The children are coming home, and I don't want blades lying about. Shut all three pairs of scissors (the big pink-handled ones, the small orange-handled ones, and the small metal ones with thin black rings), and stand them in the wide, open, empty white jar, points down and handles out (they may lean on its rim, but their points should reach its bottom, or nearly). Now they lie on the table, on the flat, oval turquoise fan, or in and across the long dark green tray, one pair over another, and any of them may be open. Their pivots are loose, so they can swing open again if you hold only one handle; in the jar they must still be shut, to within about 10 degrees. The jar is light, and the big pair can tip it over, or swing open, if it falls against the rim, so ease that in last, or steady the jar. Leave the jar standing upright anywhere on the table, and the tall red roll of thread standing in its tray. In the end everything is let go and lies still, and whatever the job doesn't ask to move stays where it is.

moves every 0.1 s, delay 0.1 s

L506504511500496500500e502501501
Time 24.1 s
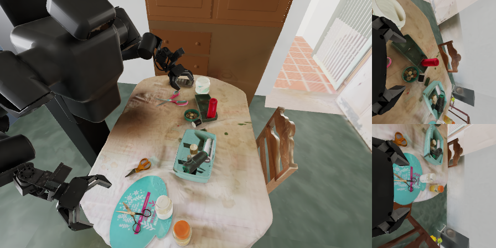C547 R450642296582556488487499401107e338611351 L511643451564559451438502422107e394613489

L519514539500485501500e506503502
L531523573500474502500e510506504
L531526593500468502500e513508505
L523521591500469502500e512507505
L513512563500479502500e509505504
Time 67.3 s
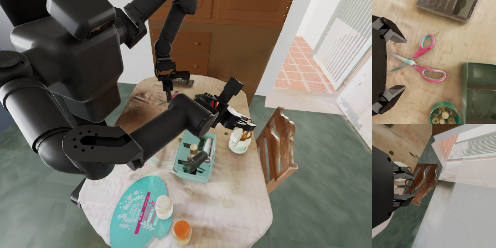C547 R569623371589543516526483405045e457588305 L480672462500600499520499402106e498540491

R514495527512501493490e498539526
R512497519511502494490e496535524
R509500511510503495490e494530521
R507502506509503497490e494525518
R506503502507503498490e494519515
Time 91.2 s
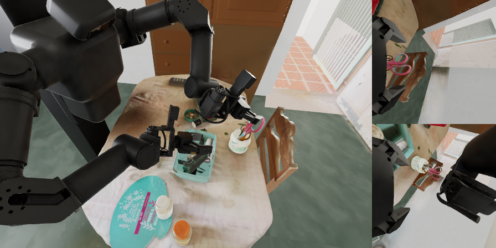C547 R531632349598517510517450415107e423596282 L575619381584543532535502406106e510552428

hold
hold
hold
hold
hold
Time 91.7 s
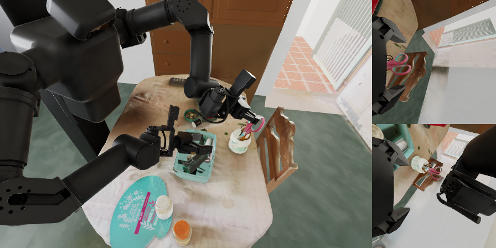C547 R531632349598517510517450415107e423596282 L575618381584543532534502406106e510551428

hold
hold
hold
hold
hold
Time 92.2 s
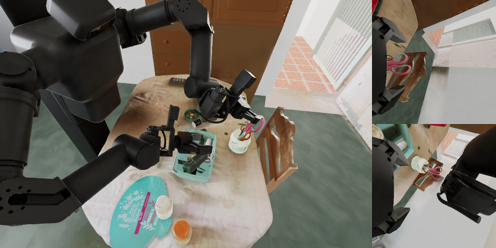C547 R531632349598517510517450415107e423596282 L575618381584543532535502406106e510551428

hold
hold
hold
hold
hold
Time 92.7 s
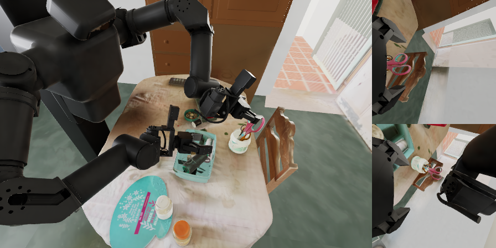C547 R531632349598517510517450415107e423596282 L575618381584543532535502406106e510551428

done
